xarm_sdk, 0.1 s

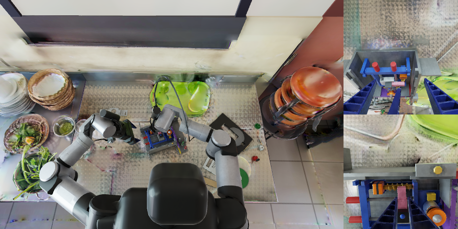R 444 50 63, 20 18 -96, 34 -93 -11, 18. L 404 178 100, 13 -38 -92, 94 34 0, 77. Camera 44 -2 1171, 41 -2 -91, 0 -100 2
right.set_servo_cartesian([444.4, 50.4, 63.4, -173.7, -14.6, 18.4])
right.set_gripper_position(148)
left.set_servo_cartesian([404.5, 178.0, 99.7, -179.8, 23.6, 109.9])
left.set_gripper_position(635)

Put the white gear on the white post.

right.set_servo_cartesian([437.6, 35.1, 86.4, -173.5, -14.0, 15.0])
right.set_gripper_position(141)
left.set_servo_cartesian([404.3, 178.2, 99.5, -179.7, 23.5, 110.0])
left.set_gripper_position(647)
